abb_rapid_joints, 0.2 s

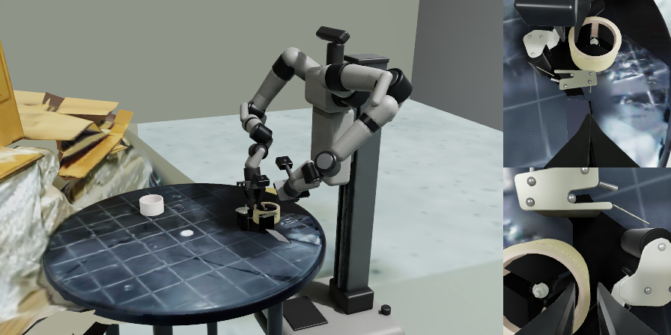R joints -32 20 -71 -116 -5 72 -39, 319 98 62, 2 33 -94, 100 0 2, 18. L joints -32 99 -61 -116 27 -24 -49, 283 249 142, 3 -71 -70, -100 -3 0, 0. Camera 919 1697 827, -32 -88 -34, -94 34 0
T_ROB_R: MoveAbsJ [-32.2,20.2,-70.6,-116.4,-5.0,72.1,-39.0], vmax, fine, tool0;
T_ROB_R: g_MoveTo 18.4;
T_ROB_L: MoveAbsJ [-32.0,99.5,-61.1,-115.8,27.5,-23.8,-48.8], vmax, fine, tool0;
T_ROB_L: g_MoveTo 0.0;

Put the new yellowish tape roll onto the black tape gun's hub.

T_ROB_R: MoveAbsJ [-32.3,20.3,-70.9,-116.4,-4.8,72.1,-39.4], vmax, fine, tool0;
T_ROB_R: g_MoveTo 24.5;
